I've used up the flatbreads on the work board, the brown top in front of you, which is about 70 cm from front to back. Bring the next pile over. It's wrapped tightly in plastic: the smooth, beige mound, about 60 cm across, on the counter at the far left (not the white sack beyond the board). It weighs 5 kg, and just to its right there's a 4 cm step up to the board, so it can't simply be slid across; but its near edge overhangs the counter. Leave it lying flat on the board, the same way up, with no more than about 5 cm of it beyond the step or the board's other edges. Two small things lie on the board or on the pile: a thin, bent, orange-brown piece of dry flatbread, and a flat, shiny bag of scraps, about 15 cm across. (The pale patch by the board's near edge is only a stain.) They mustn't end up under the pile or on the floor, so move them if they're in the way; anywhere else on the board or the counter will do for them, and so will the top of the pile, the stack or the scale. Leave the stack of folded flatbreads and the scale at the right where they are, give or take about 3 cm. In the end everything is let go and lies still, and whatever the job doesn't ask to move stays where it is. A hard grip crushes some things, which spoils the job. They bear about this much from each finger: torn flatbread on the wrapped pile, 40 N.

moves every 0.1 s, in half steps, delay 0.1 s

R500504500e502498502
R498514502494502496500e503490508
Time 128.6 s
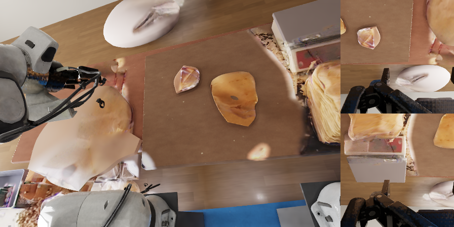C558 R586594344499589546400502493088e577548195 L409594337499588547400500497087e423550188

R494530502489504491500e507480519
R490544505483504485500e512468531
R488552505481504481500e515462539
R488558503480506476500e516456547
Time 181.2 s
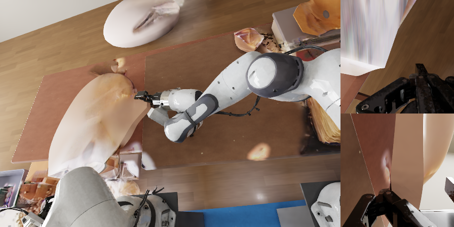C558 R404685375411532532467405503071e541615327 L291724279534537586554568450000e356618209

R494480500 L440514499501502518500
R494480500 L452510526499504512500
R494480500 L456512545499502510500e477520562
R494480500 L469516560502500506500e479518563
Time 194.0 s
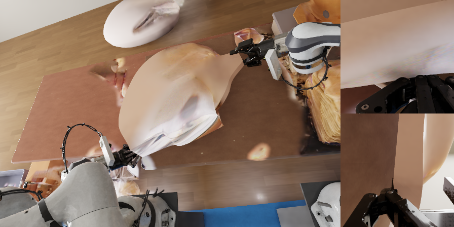C558 R519680407408534521468406511067e640616306 L409705319577548542553489416000e351574232

R503484486500494504490e506476498 L547490518
R501482488500494504490e504470502 L543488517
R509482489 L551488518
R507482486 L545488517504504496500
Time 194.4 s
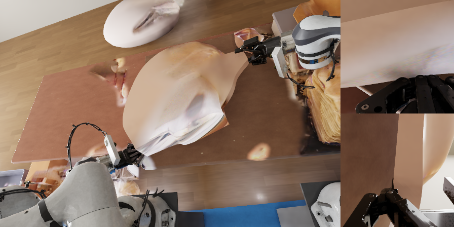C558 R523679408408534520468406511067e641613306 L414705320577548543554488417000e351575232

R501486482 L535488517
R495486484e504482498 L531490516
R497484486e502474500 L535488515
R499482488 L537488515
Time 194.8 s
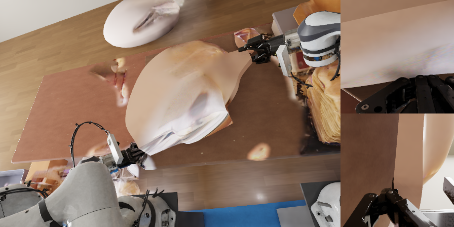C558 R527679408408533520468406511067e642611305 L418705320577547542553487416000e350576233

R499484488 L535488515
R499488486 L533490517
R495488486 L529490516
R491486485e502488498 L525490514
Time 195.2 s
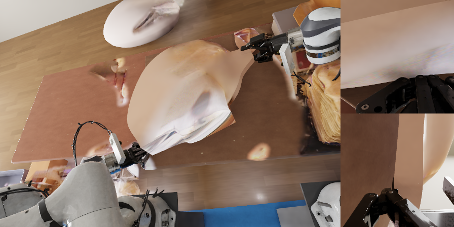C558 R529679409408533520468406510066e642608305 L420705320577547542553487416000e350577233

R487486485e500488500 L519488513
R485486485 L517488511
R500500500500500500490 L500500500500500500500
R500500500
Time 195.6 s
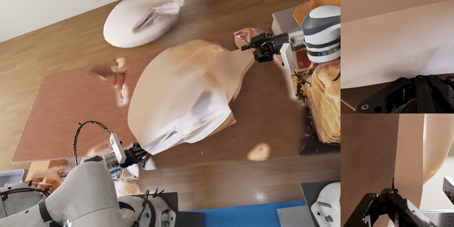C558 R529679409408534519468406510066e642607305 L420705320577547542553487416000e350578233

hold
R498494502
R498494502
R498494502
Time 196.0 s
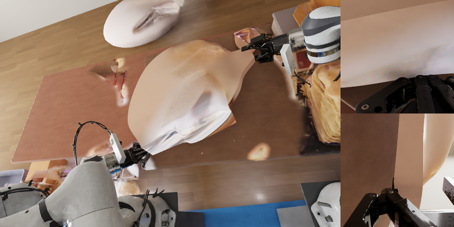C558 R530680409408533519468406511066e642607305 L420705320578547542553486417000e349578233

R498494502
R498496500
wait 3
L500508502
L502516500
L502522502
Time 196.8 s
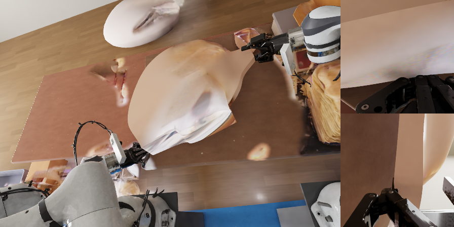C558 R530679409408534519468406510066e642607305 L420706320577547542553487416000e349578233

L500524502
Re495482508 L500524502
R500498504e493480510 L498524502
R502498506 L494516502
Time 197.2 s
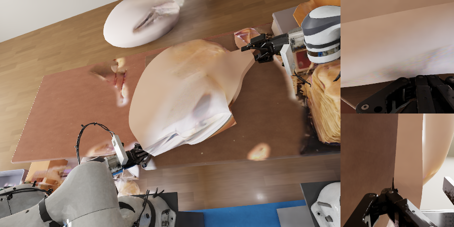C558 R529679408408533519468406509066e642606305 L421709320577547542553487416000e348581234

R502500506 L490508499
R502502504 L484508495
R502500504 L481508492
R504510504498500498490 L481508491
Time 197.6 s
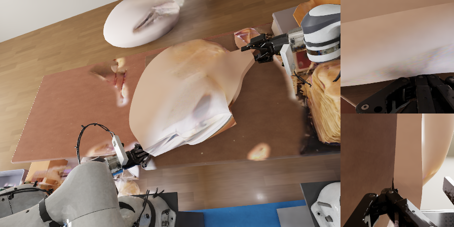C558 R529679408408533519468406509067e642605306 L420710320578547542553487416000e348582234

R504520504498500496490e487484515 L483512491
R504530504498498494490e485484519 L481514487
R502534500499496492490 L475514484
R500532498499494492490 L471512482
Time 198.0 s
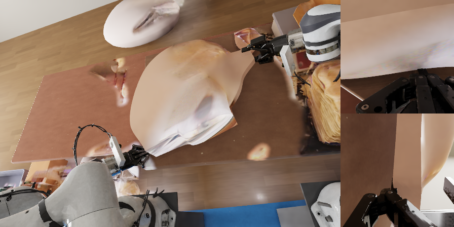C558 R530682409408535519466406509069e640604308 L417710319578546543553488416000e349581233

R498534494499494492460 L473510482
R496534494501494492460 L475510482
R494534496498496494460 L473514482
R492530493500494494460 L471516482
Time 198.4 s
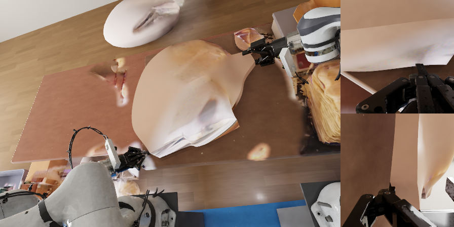C558 R531688409410539517462408509073e638604310 L412709316578546543553488416000e350578231

R493534491501492492460e483490519 L473516480
R493534489503490492490e480488521 L481516485
R491530487503490492490 L491516489
R487522487501492492514 L494518494
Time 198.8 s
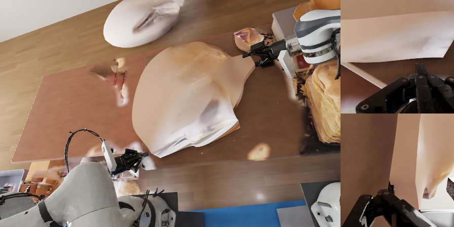C558 R532694410411543516458410509075e636604313 L409709315578546543553488416000e351576230

R483518485501492490513 L494518494
R481516487501492490512 L494518494
R483514491499496490506 L496512496
R488504495500496494500 L498506498
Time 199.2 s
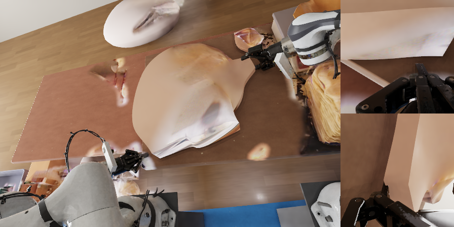C558 R531699409414549514452413509088e633601316 L409710314578547542553487416000e350577231

R486502493500496494500 L498504498
R490508493501496492500 L498504498
R493514491499496490500 L498504498
R497520490499494488500 L498504498
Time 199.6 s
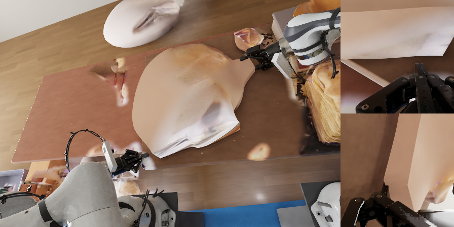C558 R530700410416553514448415510088e630599318 L409710314578547542553487416000e350577231

R497524488499494486500 L498504498
R505522488499496486500 L498504498
R513516485499496486500 L498504498
R517512485499494488500 L498504498
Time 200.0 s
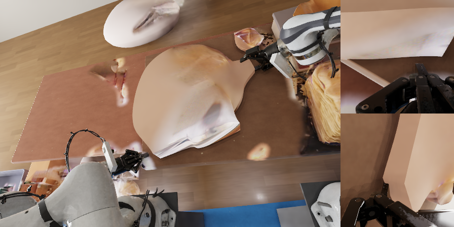C558 R531703410420558514443419511088e628596319 L409710314578547542553487416000e350577231

R523512486499494488500 L498504498
R525516488501496490500 L498504498
R529514490501496490500 L498504498
R535514491501496488500 L498504498
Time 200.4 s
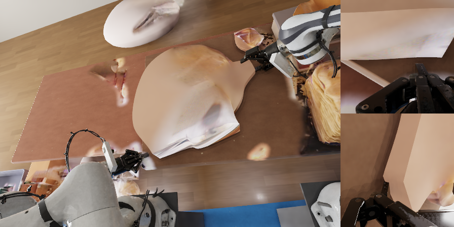C558 R532703409422561512440421511088e627593320 L409710314578547542553487416000e350577231

R539512493501496488500 L498504498
R536510497501496490500 L498504498
R500500500500500500500 L500500500
R500500500
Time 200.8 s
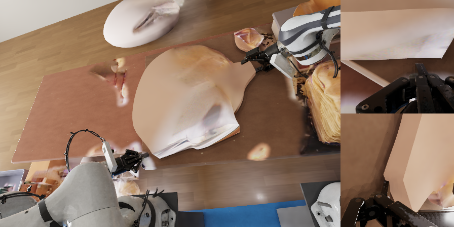C558 R533704408423563512438422511088e626592320 L409710314578547542553487416000e350577231

R500504500
R502504500
R502504500
R504504500
